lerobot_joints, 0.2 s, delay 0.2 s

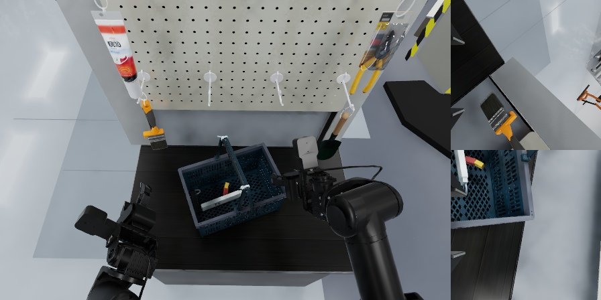R joints -13 -17 9 -109 -35 77 -13, 523 -186 198, 61 17 -77, 28 -96 1, 59. L joints 18 13 -15 -116 55 0 43, 463 228 219, 88 19 -45, 45 -63 63, 71. Camera 155 -6 950, 52 -1 -86, -2 -100 0
{"right_j1.pos": -13.0, "right_j2.pos": -17.2, "right_j3.pos": 8.9, "right_j4.pos": -108.6, "right_j5.pos": -34.7, "right_j6.pos": 77.5, "right_j7.pos": -13.4, "right_grip.pos": 54, "left_j1.pos": 17.7, "left_j2.pos": 12.9, "left_j3.pos": -14.7, "left_j4.pos": -116.1, "left_j5.pos": 55.5, "left_j6.pos": -0.2, "left_j7.pos": 43.3, "left_grip.pos": 65}

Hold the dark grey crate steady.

{"right_j1.pos": -24.8, "right_j2.pos": -16.3, "right_j3.pos": 11.7, "right_j4.pos": -98.3, "right_j5.pos": -36.5, "right_j6.pos": 86.7, "right_j7.pos": -11.8, "right_grip.pos": 45, "left_j1.pos": 15.9, "left_j2.pos": 14.7, "left_j3.pos": -14.9, "left_j4.pos": -119.7, "left_j5.pos": 67.7, "left_j6.pos": -2.8, "left_j7.pos": 53.9, "left_grip.pos": 53}
